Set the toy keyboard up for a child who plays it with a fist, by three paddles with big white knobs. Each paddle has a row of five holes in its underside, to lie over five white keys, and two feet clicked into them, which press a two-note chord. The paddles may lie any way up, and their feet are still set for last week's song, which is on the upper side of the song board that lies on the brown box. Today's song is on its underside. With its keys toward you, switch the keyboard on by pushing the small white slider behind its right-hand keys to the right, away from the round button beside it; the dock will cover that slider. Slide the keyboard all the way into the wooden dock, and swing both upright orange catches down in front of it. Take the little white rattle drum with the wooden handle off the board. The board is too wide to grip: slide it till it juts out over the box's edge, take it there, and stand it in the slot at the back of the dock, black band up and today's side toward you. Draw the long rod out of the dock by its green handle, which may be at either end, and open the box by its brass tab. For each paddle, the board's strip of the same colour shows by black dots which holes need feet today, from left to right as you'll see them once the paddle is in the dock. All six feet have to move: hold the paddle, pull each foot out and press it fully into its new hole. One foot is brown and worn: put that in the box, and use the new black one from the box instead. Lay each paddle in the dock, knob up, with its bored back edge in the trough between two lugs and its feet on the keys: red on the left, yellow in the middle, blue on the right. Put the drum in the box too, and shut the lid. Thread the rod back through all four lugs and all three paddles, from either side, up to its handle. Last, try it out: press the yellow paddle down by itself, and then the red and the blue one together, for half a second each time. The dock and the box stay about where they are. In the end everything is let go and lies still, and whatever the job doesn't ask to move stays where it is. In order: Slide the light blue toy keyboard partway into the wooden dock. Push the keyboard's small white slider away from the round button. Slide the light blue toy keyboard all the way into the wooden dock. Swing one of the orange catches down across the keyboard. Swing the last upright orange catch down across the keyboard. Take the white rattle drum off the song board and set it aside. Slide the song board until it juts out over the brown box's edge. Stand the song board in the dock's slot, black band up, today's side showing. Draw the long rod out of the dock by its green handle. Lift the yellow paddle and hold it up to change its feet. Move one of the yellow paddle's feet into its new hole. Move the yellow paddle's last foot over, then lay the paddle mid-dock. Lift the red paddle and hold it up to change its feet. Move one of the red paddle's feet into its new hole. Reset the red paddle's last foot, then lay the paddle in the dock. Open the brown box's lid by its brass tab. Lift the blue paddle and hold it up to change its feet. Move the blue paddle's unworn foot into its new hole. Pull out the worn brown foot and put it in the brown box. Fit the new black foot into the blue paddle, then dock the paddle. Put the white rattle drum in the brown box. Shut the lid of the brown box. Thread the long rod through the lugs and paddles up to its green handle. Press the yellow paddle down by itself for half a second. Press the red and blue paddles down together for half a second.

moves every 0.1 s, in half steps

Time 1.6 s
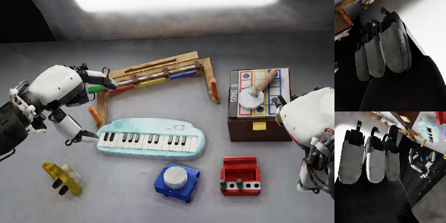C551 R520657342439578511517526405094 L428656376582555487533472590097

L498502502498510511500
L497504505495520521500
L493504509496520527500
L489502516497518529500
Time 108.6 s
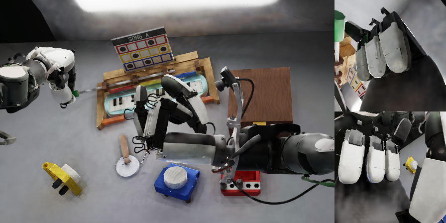C551 R465622357448509585584522550026 L400669402543590504490500599014

L490498500
L496498501
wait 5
L480500499
L459500497
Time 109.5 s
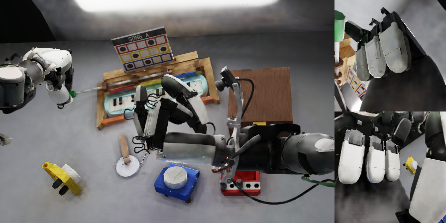C551 R465622357448509585584522550026 L398669402544590504490500600014

L441498498
L433496501
L435496499
L435496497
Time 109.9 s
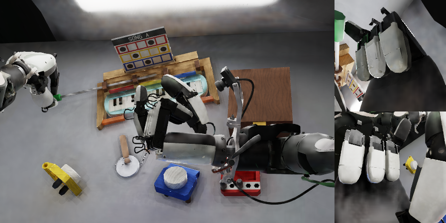C551 R465622357448509585584522550026 L389669401544590504490500600014

L439496496
L445496497
L455496499
L472498501
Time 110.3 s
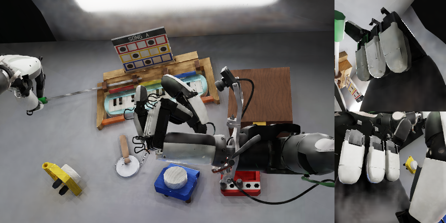C551 R465622357448509585584522550027 L380669401544590504490500600014

L476498500
L480500499
L478500500
L478498500
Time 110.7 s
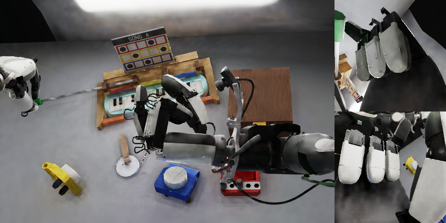C551 R465622357448509585584522550027 L377669400544590504490500600014

L480498499
L478498500
L482498501
L488498502
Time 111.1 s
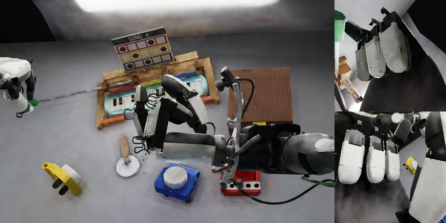C551 R465622357448509585584522550027 L375669400543590504490500600014

L494500501
hold
hold
hold
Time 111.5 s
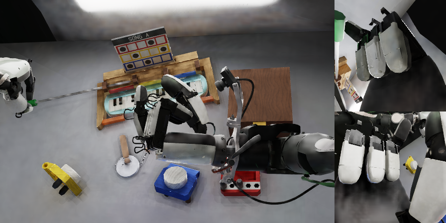C551 R465622357448509585584522550027 L374669400543590504490500600014

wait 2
L471500499
L442500496
L420496493
L412494495501498508500
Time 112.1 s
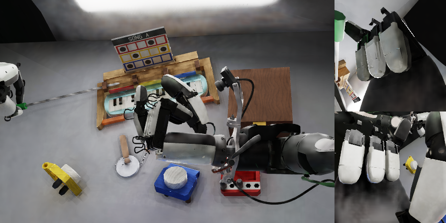C551 R465622357448509585584522550027 L365670399546589504490501599014

L414494496501498508500
L420496495501500506500
L443496498501502506500
L453506498499502506500
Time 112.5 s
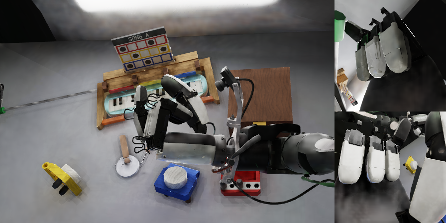C551 R465622357448509585584522550027 L353669398544590505489500599014

L467518496
L469520495
L487528494
L499530496
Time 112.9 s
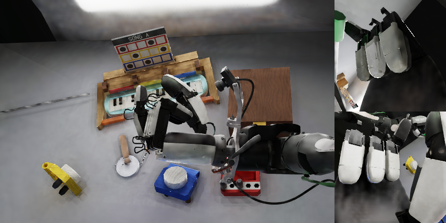C551 R465622357448509585584522550027 L347672398542590505489500599014

L506528497
L506526497
L504522497
L504516499
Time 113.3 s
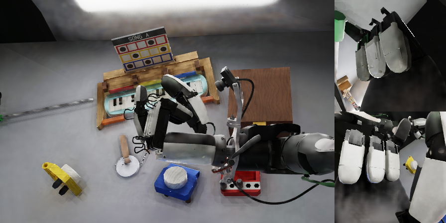C551 R465622357448509585584522550027 L348676397542590504490501599014

L504516499
L504518499
L504514499
L504508497
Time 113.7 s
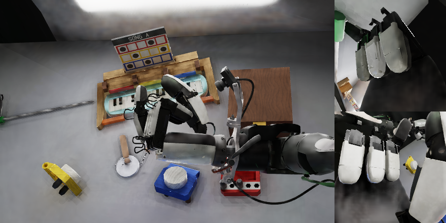C551 R465622357448509585584522550027 L348678398542590504490500599014

L504504497
L504502499
L504502499
L504502497
L502502498
hold
R487504498512496490540 L500502500500500500527
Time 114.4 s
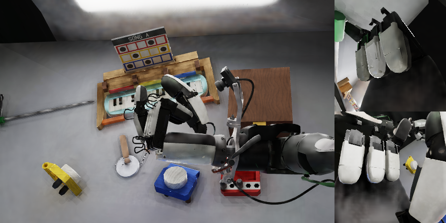C551 R465622357447508585584521550031 L348678398543590504489500599016

R477510496525492480540 L500502500500500500527
R474512500532490474540 L493472497500500500518
R476512504532490474540 L485446494500500500512
R478512502531490477533 L502430502501500504508
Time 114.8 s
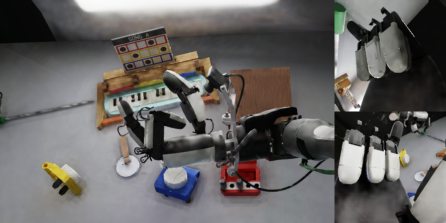C551 R461624356442501582582496558074 L348674396543590503490502599029

R480510501531490479522 L522424510500500510506
R486506502522494486513 L534440510500498502505
R486506502520494486509 L546448510500508502505
R482508501524492484506 L549450512498518511505
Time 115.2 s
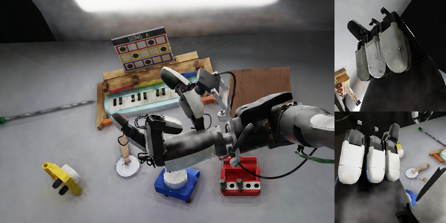C551 R459626356438495578577477560087 L353663398534594501495501600031

R484508501522492486505 L551452516497518507505
R482508503526492483500 L552450518499522506500
R478510502531490481500 L548446520500532514500
R476510502535488480500 L551446516502536514500
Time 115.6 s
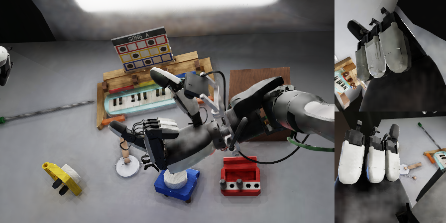C551 R456628355431488572569457559088 L363654402524597495514502599031

R476510502535488480500 L552450509502536510500
R476512502535488480500 L552454497501536508500
R476510502533486480500 L555456489502532502500
R474510502533486480500 L548458486503532504500
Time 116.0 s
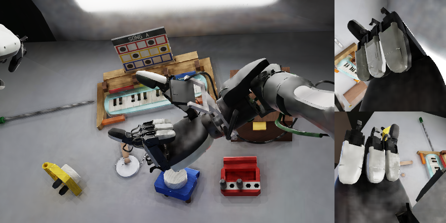C551 R452630355423483561556435552088 L372645402512599492539503592031

R474510500535486482500 L542458485506534509500
R474510500535484482500 L541458491508534509500
R476510500535484482500 L540458497508536509500
R474508502536484484500 L541460501509534507500
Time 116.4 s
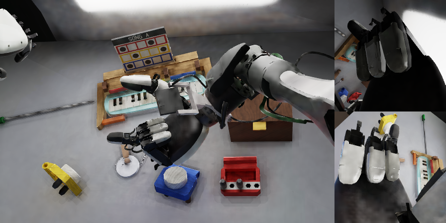C551 R448633354414481548541418540088 L380637401501600496561502579031

R474510502534484484500 L543460501511534502500
R474510500534482484500 L526476498506520499500
R474510500534482484500 L510492496500506498500
R473508498534482486500
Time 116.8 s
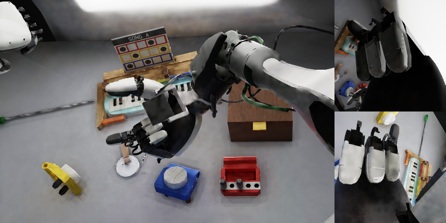C551 R444636354407482533527406523088 L385633401501600500570500571031

R473508496534480486500
R473508498534478486500
R471506497534478486500
R469506497534478486500
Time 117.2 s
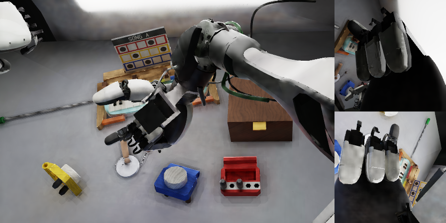C551 R440638354402486515514401504088 L385633401501600499570500571031

R473508498534478486500
R473508496534478486500
R473506496534476488500
R473506496533474488500
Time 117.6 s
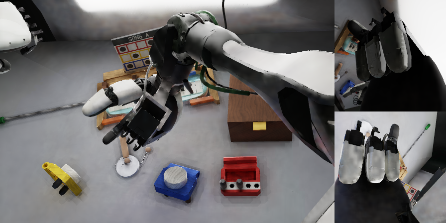C551 R437640354400494500506401485088 L385633401501600499570500571031

R471506497533476488500
R471506497533476488500
R473506494533474488500
R473506496533474488500
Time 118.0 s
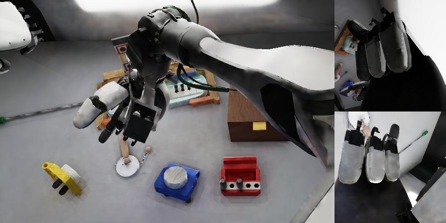C551 R433643353402507482501407462088 L385633401501600499570500571031

R473504496533474488500
R473504496533472488500
R473506494531472489500
R473506494531472489500
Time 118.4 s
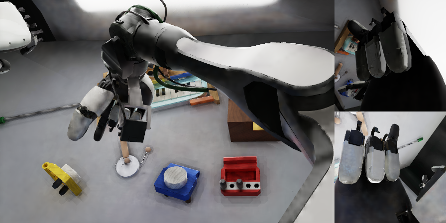C551 R430645353408521468501417444088 L385633401501600499570500571031

R473506494531472489500
R473504496531472491500
R473504496531470491500
R473504494531470491500
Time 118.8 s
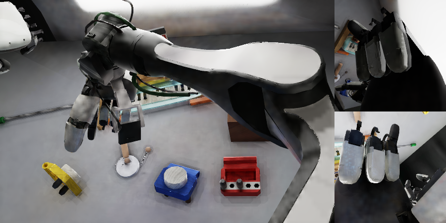C551 R427647353417536457507430429088 L385633401501600499570500571031

R473504494531472491500
R472508493531470491500
R474510492531470491500
R474510492529470491500
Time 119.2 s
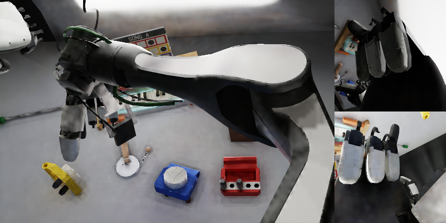C551 R423648353429552451517446418088 L385633401501600499570500571031

R474508492529470491500
R474510492529470491500
R474510492529468489500
R472510493529468491500
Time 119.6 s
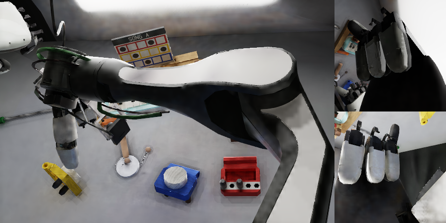C551 R419650353444567451531461413088 L385633401501600499570500571031

R472510491529470491500
R472512491529470491500
R474512490527468491500
R472510491527468493500
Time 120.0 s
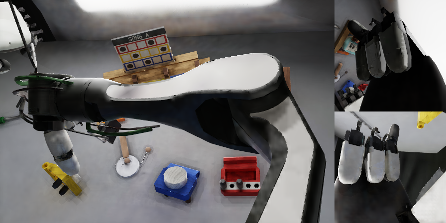C551 R416652353459579455546476415088 L385633401501600499570500571031

R472510491527470493500
R472512491529470491500
R472512491529470491500
R472512491527470493500
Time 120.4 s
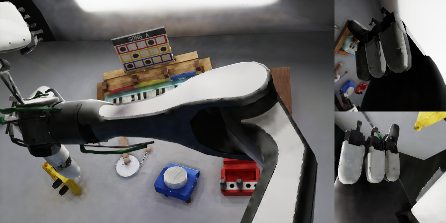C551 R412655353472590466561489421089 L385633401501600499570500571031

R476508490521474494500
R480508491517480495500
R481506493518482497500
R481508493517482495500
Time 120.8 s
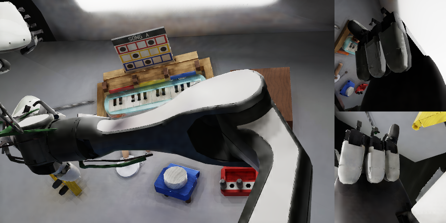C551 R409656352480595475571496429089 L385633401501600499570500571031

R481508493517482495500
R483506493512486498500
R489502494506492499500
R493500495
